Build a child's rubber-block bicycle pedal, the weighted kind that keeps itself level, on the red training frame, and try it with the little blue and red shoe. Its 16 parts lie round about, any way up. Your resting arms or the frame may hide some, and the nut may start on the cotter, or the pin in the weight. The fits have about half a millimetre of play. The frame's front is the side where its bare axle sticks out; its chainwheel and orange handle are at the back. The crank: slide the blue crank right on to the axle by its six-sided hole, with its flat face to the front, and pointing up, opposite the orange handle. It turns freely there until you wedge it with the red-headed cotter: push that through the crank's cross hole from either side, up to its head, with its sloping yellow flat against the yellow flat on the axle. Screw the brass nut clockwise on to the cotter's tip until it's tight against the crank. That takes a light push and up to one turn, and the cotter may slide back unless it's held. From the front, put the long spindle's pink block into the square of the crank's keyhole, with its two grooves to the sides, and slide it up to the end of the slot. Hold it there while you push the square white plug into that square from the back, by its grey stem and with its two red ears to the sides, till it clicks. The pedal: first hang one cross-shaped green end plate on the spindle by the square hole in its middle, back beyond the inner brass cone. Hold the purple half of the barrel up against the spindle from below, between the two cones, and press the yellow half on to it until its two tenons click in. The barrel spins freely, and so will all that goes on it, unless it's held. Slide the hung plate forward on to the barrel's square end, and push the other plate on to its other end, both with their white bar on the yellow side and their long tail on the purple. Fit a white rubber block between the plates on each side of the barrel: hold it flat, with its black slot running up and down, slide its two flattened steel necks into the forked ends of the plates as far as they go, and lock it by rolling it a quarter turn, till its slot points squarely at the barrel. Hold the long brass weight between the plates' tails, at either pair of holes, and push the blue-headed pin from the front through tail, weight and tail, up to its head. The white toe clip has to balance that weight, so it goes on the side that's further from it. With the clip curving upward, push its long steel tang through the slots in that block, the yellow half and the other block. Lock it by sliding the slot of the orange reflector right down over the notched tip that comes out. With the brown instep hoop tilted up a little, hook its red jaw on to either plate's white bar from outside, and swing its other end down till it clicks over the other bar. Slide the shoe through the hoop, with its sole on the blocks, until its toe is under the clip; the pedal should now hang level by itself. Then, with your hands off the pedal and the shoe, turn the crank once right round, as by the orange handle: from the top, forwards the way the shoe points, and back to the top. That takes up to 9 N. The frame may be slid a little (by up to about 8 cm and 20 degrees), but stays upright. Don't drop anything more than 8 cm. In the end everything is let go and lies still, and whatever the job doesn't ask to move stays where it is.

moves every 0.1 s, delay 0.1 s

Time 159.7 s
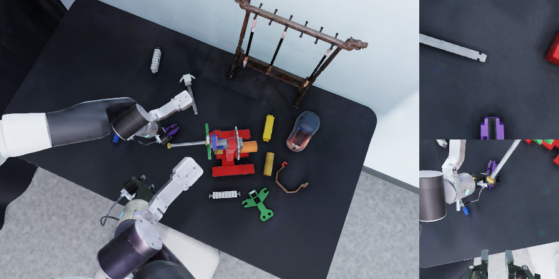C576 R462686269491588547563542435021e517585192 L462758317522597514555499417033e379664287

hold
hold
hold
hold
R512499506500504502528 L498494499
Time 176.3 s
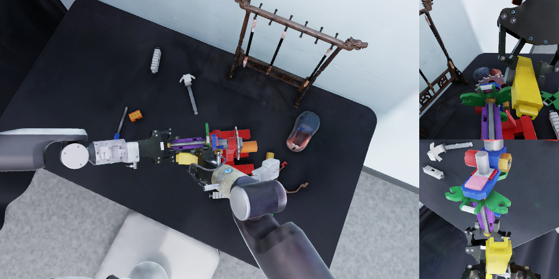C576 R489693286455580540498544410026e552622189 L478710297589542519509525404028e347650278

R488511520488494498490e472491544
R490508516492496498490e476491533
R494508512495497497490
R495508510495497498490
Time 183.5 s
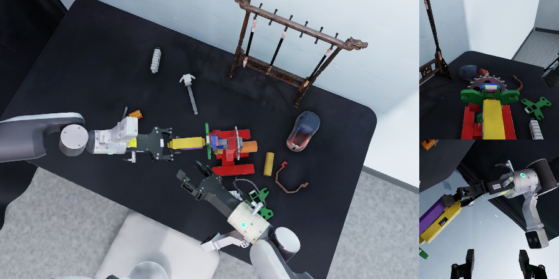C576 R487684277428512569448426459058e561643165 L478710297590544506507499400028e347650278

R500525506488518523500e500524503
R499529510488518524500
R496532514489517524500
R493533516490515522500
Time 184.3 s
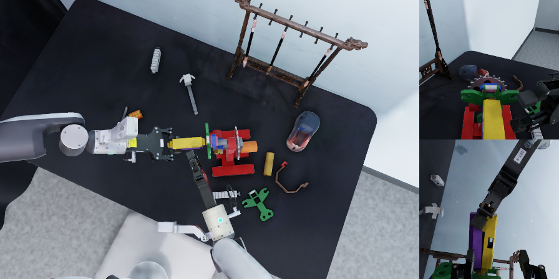C576 R488703290465500594492400497058e558662177 L478710297590544506507499400028e347650278

R497507503
R500502500
R500502500
R500502500
R500502500
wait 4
R498502506501500499500
R496503512501500498500
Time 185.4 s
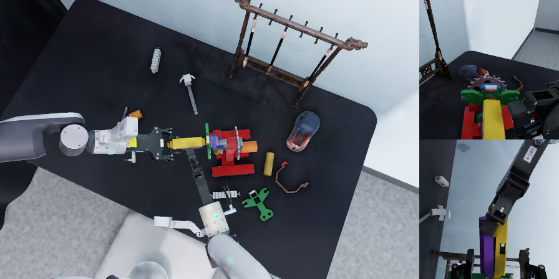C576 R487706292467500594496400499058e556666180 L478710297590544506507499400028e347650278

R496501510
R497500509
R498499509
R497499508
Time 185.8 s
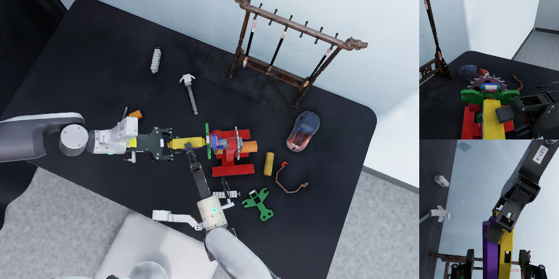C576 R485707296467500594495400499058e555667183 L478710297590544506507499400028e347650278

R497499508
R498499506
R498498506
R498498507
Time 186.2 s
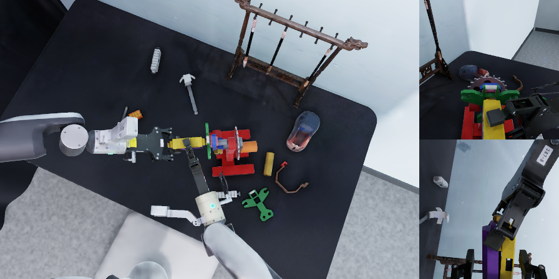C576 R484707298467500594495400499058e554668186 L478710297590544506507499400028e347650278

R499498505
R500499502
hold
hold
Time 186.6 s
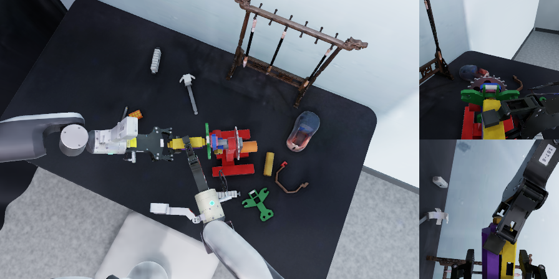C576 R484707300467500594495400499058e554668187 L478710297590544506507499400028e347650278

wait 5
R500500500500500500460
R500500500500500500460
R500500500500500500460
R499499500500500500467
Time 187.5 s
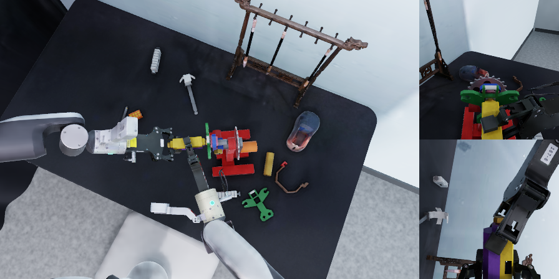C576 R484708300467501595495400499034e554668187 L478709297590544506507499400028e347650278

R499499500500500500467
R499499500500500500467
R500499500
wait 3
L500500500500500500514
L500500500500500500511
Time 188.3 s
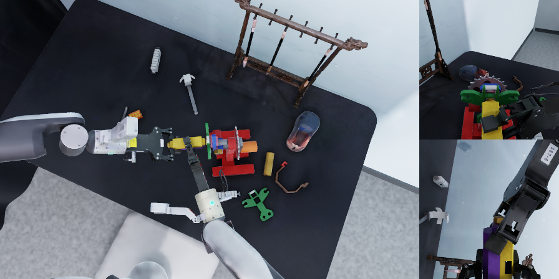C576 R484708300467501595495400499034e554668187 L478709297590544506507499400028e347650278

L500500500500500500509
hold
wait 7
R500500500500500500514
R500500500500500500512
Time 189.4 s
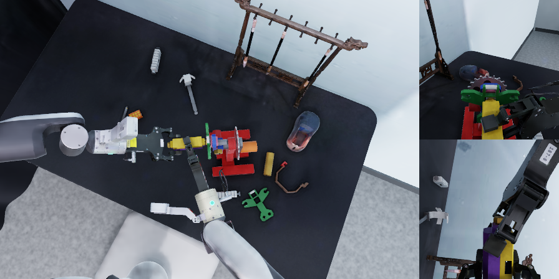C576 R484707300467501595495400499034e554668187 L478710297590544506507499400037e347650278

R500500500500500500511
R500503499
R500503499
R500503499
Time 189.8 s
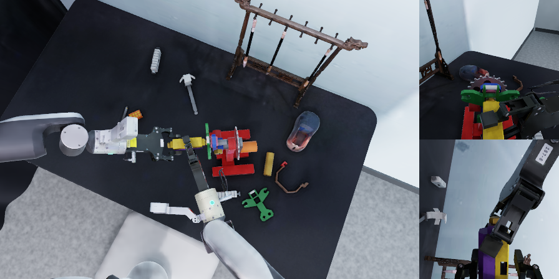C576 R484707300467500594495400498045e554668187 L478710297590544506507499400037e347650278

R500503499
R500502499
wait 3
R503501493 L495497500
R505500487 L489495499
R508499481499501506500 L480490499
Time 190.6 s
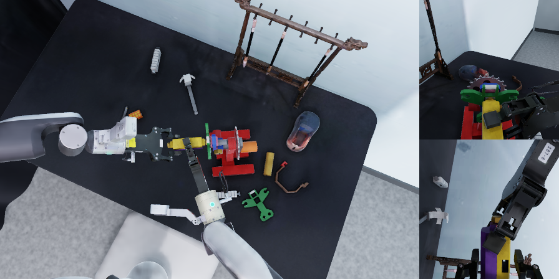C576 R484707298467501594495400499045e554668185 L477709297590544505507499400037e346649277

R509498478498502511500 L474487499
R511499475497503517500 L466483500
R512497475496503522500 L461481499
R512498477495504528500 L464481500
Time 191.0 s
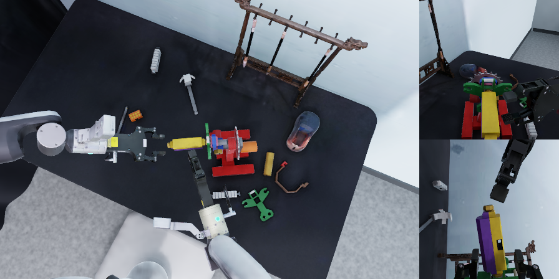C576 R488706289470498595514401502045e556668177 L466704296590544505506499400037e337647269

R511496480495504531500 L469483500
R508497483494504532500 L482490500
R508496486494504532500 L494496501
R508497491495504532480
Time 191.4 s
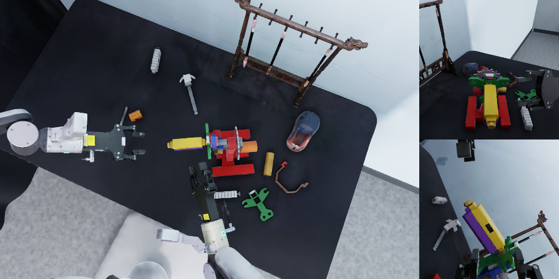C576 R492705281477493597556417507045e557670168 L456699296590544506507499400037e329645259

R509498494495504532480
R508499499495503533486
R509500502495503533500e496511493
R510502506495503529500e495512495
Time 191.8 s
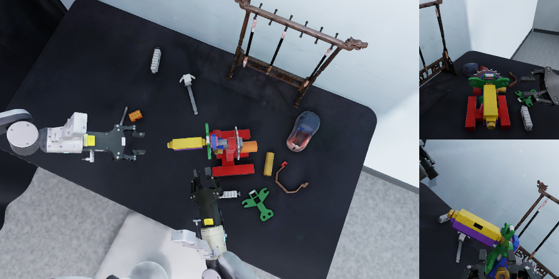C576 R495704280485491599588453509026e556673165 L456698295590544506507499400037e329645259

R510505508495503527500
R509504510496503523500
R508504511497502520500
R504502507499501511500
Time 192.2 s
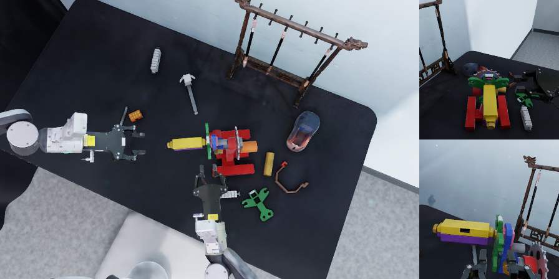C576 R499705283492494599599489507026e554676165 L456698295590544506507499400037e329645259

R502500503
hold
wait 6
R500500507
R500500513
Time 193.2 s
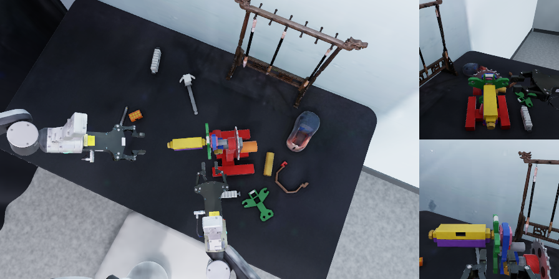C576 R500706284493494600600496507026e554677166 L456698295590544506507499400037e329645259

R499498512
R499498510
R499499509
R499498508
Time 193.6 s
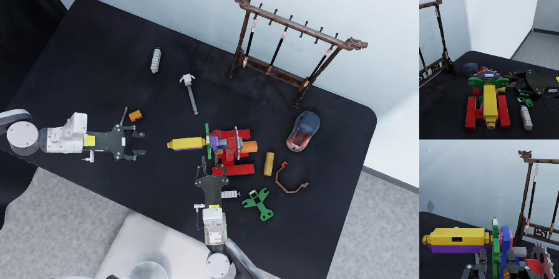C576 R500706289493494600600496506026e553678169 L456698295590544506507499400037e329645259

R499498508
R499499506
R499499506
R499499507
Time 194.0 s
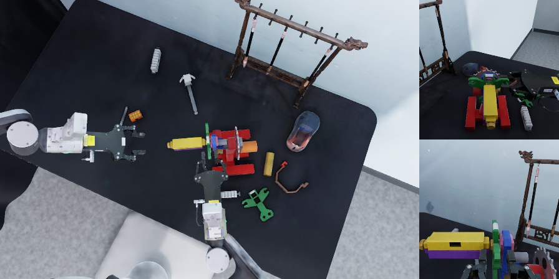C576 R499706291493494600600496507026e553679171 L456698295590544506507499400037e329645259

R499498505
R499498502
hold
hold
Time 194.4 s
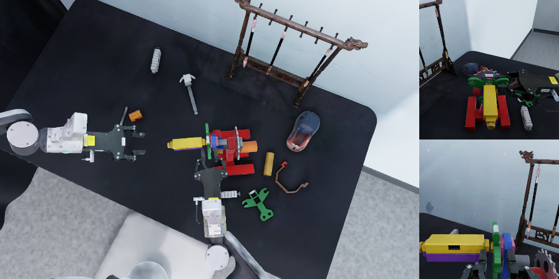C576 R499706293493494600600496507026e552679172 L456698295590544506507499400037e329645259

hold
R500500500500500500474
R500500500500500500474
R500500500500500500485
R500500500500500500494
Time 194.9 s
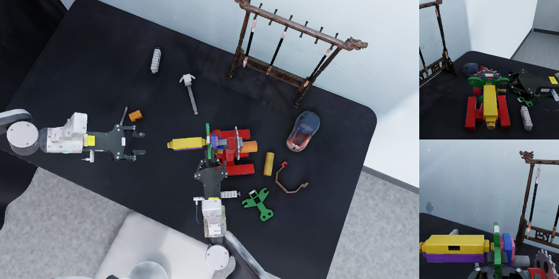C576 R499705293493494600600495507007e552679172 L456698295590544506507499400037e329645259

R500500500500500500494
R500500500500500500494
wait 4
R498500500499500499494
R496499499498499499494
R495499499
R496499499
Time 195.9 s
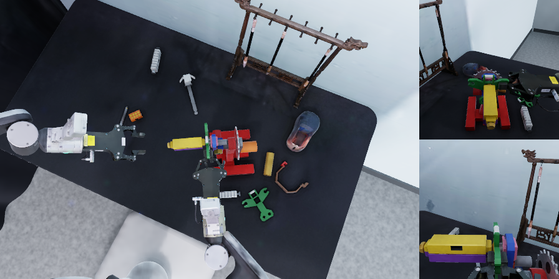C576 R498705293492495600600495507007e552679172 L456698295590544506507499400037e329645259

R496500499
R496500499
R496501499
R496501498
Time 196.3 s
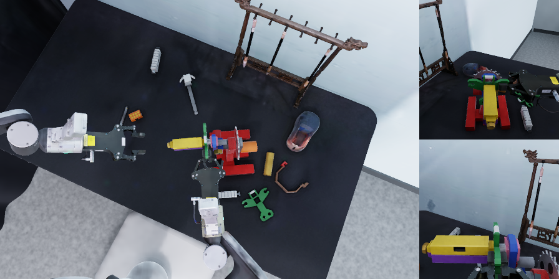C576 R497705293493496600600495507007e552679172 L456698295590544506507499400037e329645259

R496501498
R496501498
R496501499
R497501499
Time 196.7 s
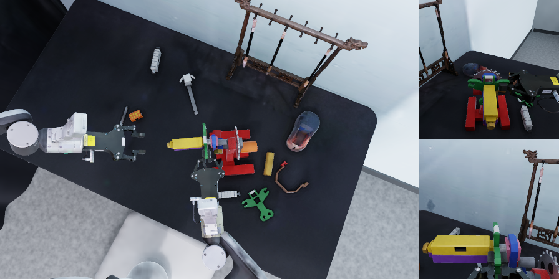C576 R497705293493495600600495507007e552679172 L456698295590544506507499400037e329645259

R498501499
hold
hold
hold
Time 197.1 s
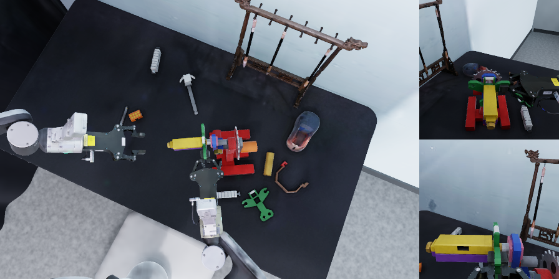C576 R496705292492496600600495508007e552679172 L456698295590544506507499400037e329645259

hold
R499500500
R498500500
R497500500
R497500500
R498500499
hold
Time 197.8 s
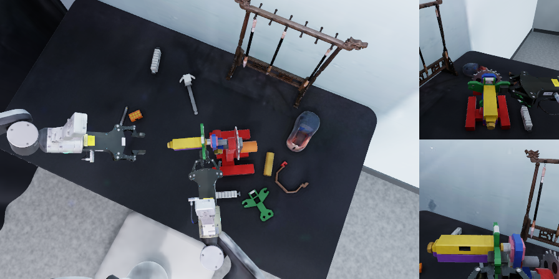C576 R496705292493495600600495507007e552680173 L456698295590544506507499400037e329645259

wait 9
R499500500
R500500500
hold
hold
hold
hold
R500500500500500500514
R500500500500500500513
R501500500500500500510
R506500502
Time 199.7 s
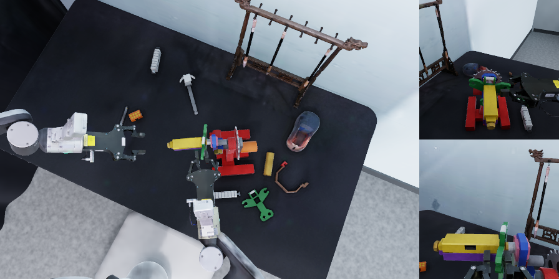C576 R494705292491496599599495509017e552680172 L456698295590544506507499400037e329645259

R506500502
R505500502
R504499501
R503500495
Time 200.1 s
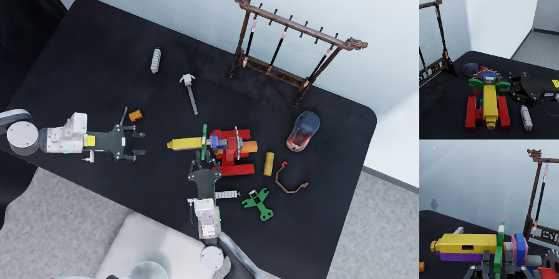C576 R495706292492496600600495508018e552680172 L456698295590544506507499400037e329645259

R502500488
R500504482502497497500
R501507480502494494500
R505512480503490489513
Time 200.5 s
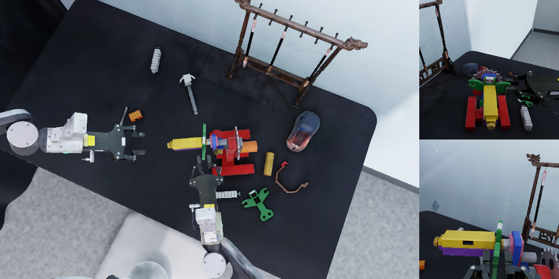C576 R496705287489493599599492510018e553678169 L456698295590544506507499400037e329645259

R507513480505487485513
R511517482507484481509
R512518484508481478500
R516519486508481476500
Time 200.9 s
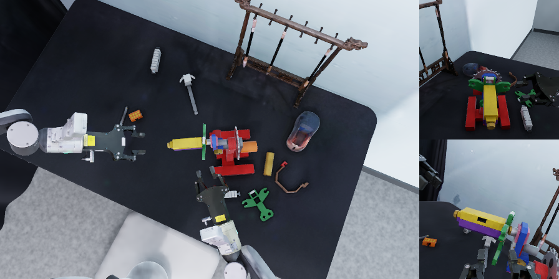C576 R497710279465490593590468530030e556673163 L456698295590544506507499400037e329645259

R517518488508481476500
R518517489508480476500
R518516490508480476500
R518516491508481476500
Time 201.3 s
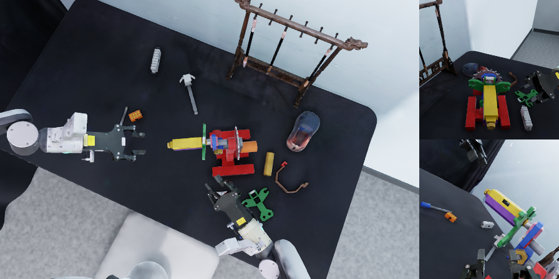C576 R502717273437496577562437547031e557669164 L456698295590544506507499400037e329645259

R517515492508481476500
R518514493508480475500
R519513494508480475500
R519512495508481476500
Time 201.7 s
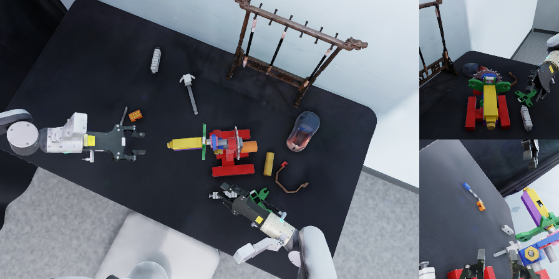C576 R508725267418515556520417552031e557667169 L456698295590544506507499400037e329645259

R518511495507481476500
R518511496507480477500
R519510497507480477500e502468534
R521512495507478473500
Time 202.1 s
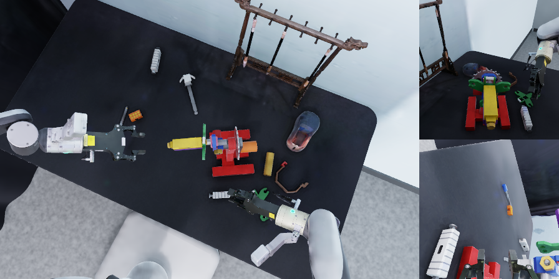C576 R515731264414539534477413543031e558663177 L456698295590544506507499400037e329645259

R521509498507479474500
R517510498506479476500
R517510498507479477500e497476519
R516511497507479477500e497472518
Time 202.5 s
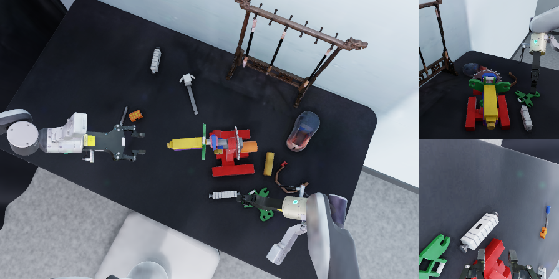C576 R524737261427567514436426522031e557655185 L456698295590544506507499400037e329645259

R518511495505478475500
R517511497505478476500
R516512497505478476500
R516513496505477476500
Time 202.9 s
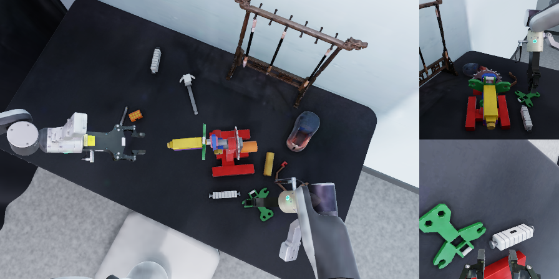C576 R532743259452588501412453494031e556647191 L456698295590544506507499400037e329645259

R514512497505477477500e495479510
R513511497504479479500e495481511
R513510497504480480500
R510509498503484483500
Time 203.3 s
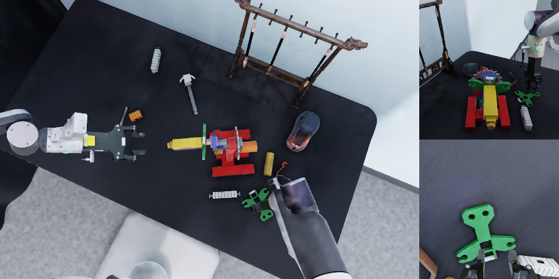C576 R539748257484599497408484463031e555641194 L456698295590544506507499400037e329645259

R507508498502486486500
R503504499501492493500
R500501499500497498500
R500500500
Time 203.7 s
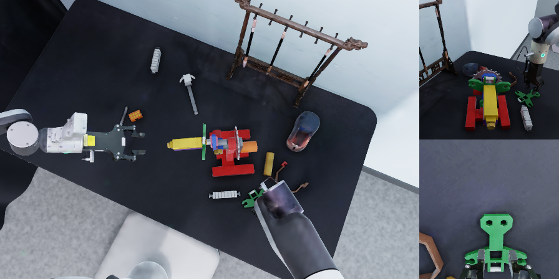C576 R541751257500600498414499450031e554639195 L456698295590544506507499400037e329645259

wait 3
R500508499
R501513498501499500500
R500513497
R501511497
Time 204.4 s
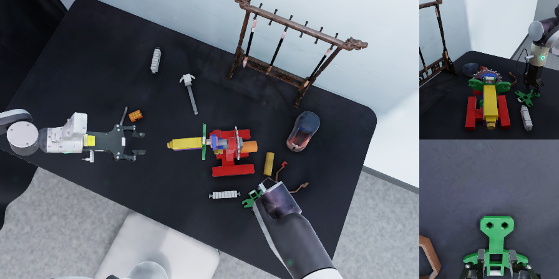C576 R541753257500600499414499448031e554641196 L456698295590544506507499400037e329645259

R501510499
R500509499
R500509500
R500507500
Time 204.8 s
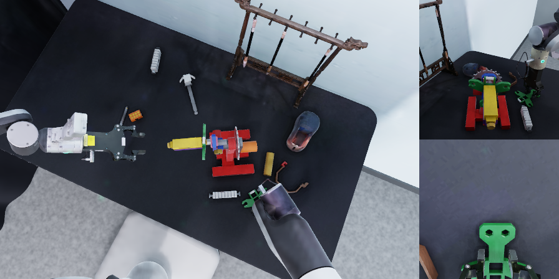C576 R541757256500600499414499448031e554643196 L456698295590544506507499400037e329645259

R500507500
R500507500
R500506499
R500503499
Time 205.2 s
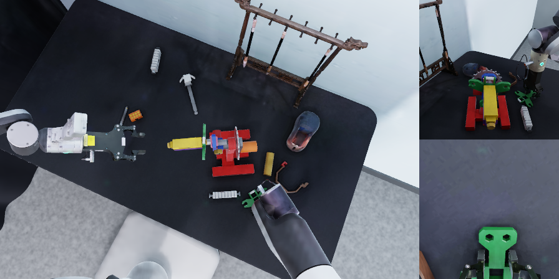C576 R541759256500600499414499448031e553644197 L456698295590544506507499400037e329645259

hold
hold
hold
R500501500500501500469
R500501500500500500469
